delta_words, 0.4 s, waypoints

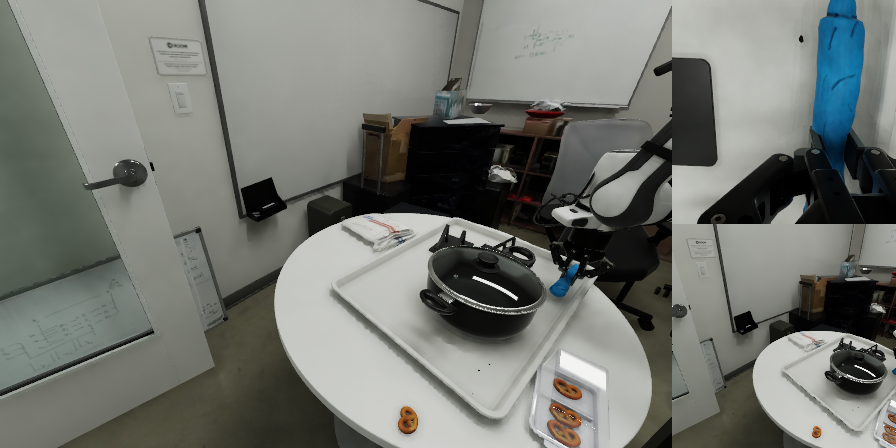R 631 490 604, -1 100 2, 62 2 -79, 21. Camera 532, 0 47 88, 100 1 0

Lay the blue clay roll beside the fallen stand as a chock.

R down 21 near 3 tipnear 1 cw 2 close 21
